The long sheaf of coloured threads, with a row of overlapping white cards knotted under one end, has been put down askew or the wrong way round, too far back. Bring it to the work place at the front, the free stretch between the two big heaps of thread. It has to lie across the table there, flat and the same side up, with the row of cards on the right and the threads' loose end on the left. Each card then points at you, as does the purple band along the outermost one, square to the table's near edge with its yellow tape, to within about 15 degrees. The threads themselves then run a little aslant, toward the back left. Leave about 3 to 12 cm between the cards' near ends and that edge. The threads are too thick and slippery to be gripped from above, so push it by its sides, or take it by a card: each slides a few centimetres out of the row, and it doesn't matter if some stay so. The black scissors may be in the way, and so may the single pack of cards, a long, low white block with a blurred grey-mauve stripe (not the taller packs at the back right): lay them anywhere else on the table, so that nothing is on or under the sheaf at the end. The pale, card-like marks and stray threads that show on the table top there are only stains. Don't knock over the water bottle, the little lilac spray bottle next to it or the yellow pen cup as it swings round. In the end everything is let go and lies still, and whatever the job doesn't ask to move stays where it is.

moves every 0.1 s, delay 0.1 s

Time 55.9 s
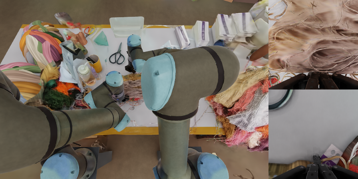C564 R504703381500600500599500514000 L480703323500600499600500503000

R515500487500514500500 L485500503500514500500
R515500487499514500500 L487500505500514500500
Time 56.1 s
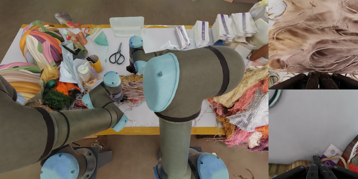C564 R507703379500600500600500504000 L477703323500600500600500494000

R515500486500514500500 L488500505500515500500
R516499486500515500500 L490499507500515500500
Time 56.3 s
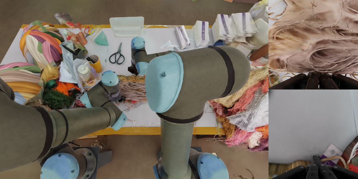C564 R509703377500600500600500496000 L474703324500600499599500485000

R517499486500515500500 L490500508500515500500
R517500486500515500500 L492500509500515500500
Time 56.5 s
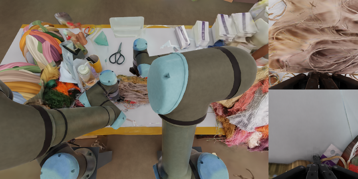C564 R512703374500600500599500486000 L472703325500600499597500475000

R516500486500515500500 L493500509501515500500
R517500486500515500500 L494500511501515500500
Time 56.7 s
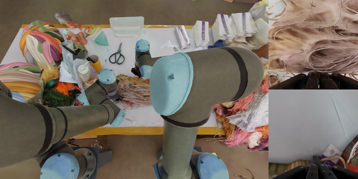C564 R515703372500600500597500477000 L471703326500600499594500466000

R518499486500516500500 L495500513500515500500
R519499485500516500500 L497501514500515500500
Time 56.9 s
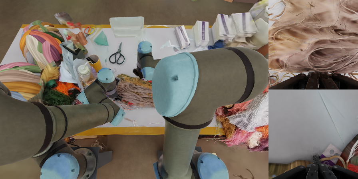C564 R518703369500600500595500468000 L470703328500600500590500457000

R518499484500516500500 L498500514500515500500
R518500484500516500500 L501501515500516500500
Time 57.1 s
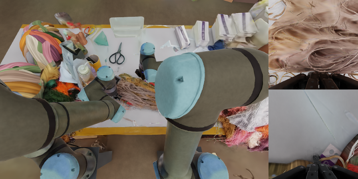C564 R522703367500600500591500458000 L469703331500600500586500449000

R519500484500516500500 L502500517500516500500
R518500486499515500500 L503501516500515500500
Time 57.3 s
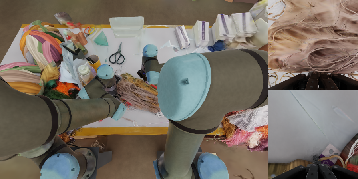C564 R525703364500600500586500449000 L469703333500600500580500441000

R516500487499513500500 L503500515500513500500
R512500490500510500500 L504501512500511500500
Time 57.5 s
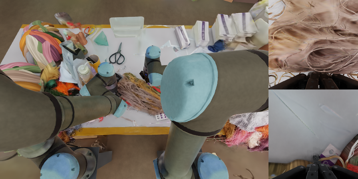C564 R528703362500600500581500441000 L470703336500600500575500433000

R510500491500509500500 L504500510500509500500
R505499495500505500500 L503501505500505500500
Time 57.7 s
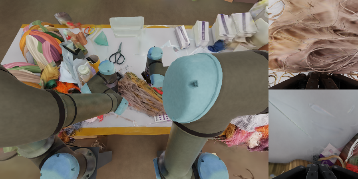C564 R530703360500600500577500436000 L471703338500600500570500428000

R503499497 L501500503
hold
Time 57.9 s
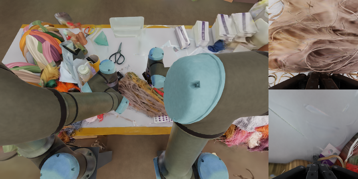C564 R531703359500600500575500434000 L471703339500600500568500426000

hold
hold
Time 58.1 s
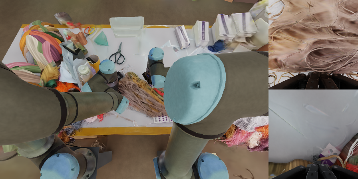C564 R531703359500600499575500434000 L471703339500600500568500426000

hold
hold
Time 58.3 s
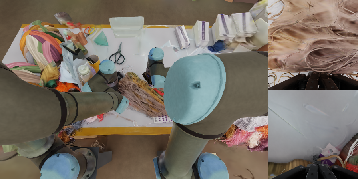C564 R531703359500600499575500434000 L471703339500600500568500426000

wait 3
R504490505500500500540 L495490495500500500540
R509479510500500500540 L490480491500500500540
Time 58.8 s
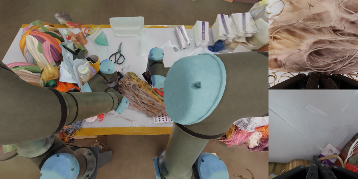C564 R531703359500600499575500434000 L471702339500600500568500426000

R509458511501500500540 L490459491500500500540
R505446508501500500540 L494447494500500500540
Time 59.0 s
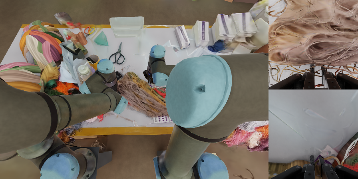C564 R533698360500600499575499434018 L469698338500600500568500426021

R502435503501500500540 L498436498500500500540
R502434502500501500540 L498435499500500500540
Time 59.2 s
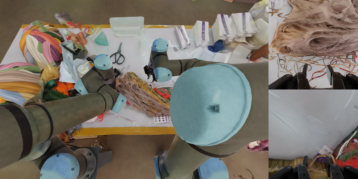C564 R534688361500600500575500434042 L468688337500600499568500426047

R508433498500506500540 L493434498501500500533
R513435497500512500528 L488435496501500500520
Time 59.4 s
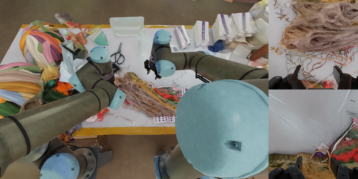C564 R534676361500600500575500433065 L468676337500600499568500426074

R522437492500519500516 L479437493501500500507
R526439491501524500500 L474439492
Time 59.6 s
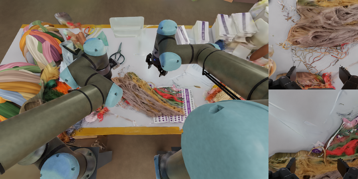C564 R537665360500600499569500427086 L465665336500600500568500426087

R531441488501527500500 L469441490
R532442489501528500500 L468442490
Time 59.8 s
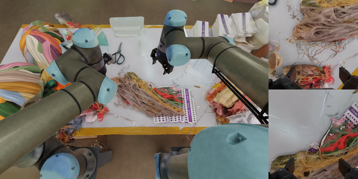C564 R542654358500600500556500417087 L460654334500600500567500426087

R532442488500528500500 L468443490
R532442488500528500500 L468443490
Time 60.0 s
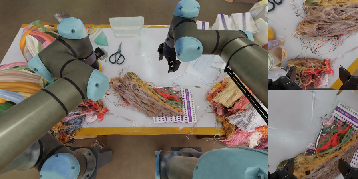C564 R548643356500600500541500409087 L455643332500600500567500426087

R520462493500518500500 L480463494
R509483498500508500500 L491484497
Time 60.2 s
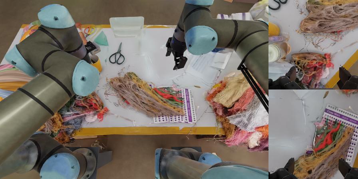C564 R553633354500600500525500403087 L449634330500600500568500426087

hold
hold
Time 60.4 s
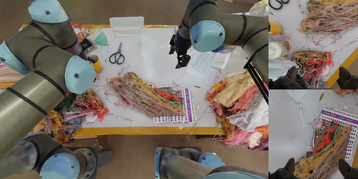C564 R554631353500600500522500402087 L448631330500600500568500426087

hold
hold
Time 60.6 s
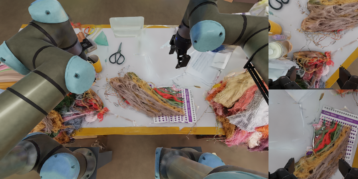C564 R554631353499600500522500402087 L448631330500600500568500426087

hold
hold
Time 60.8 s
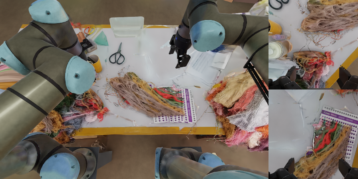C564 R554631353499600500522500402087 L448632330500600500568500426087

hold
hold
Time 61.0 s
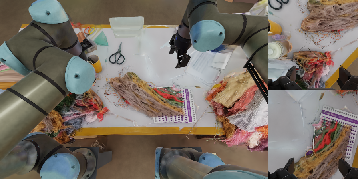C564 R554631353499600500522500402087 L448632330500600500568500426087

hold
hold
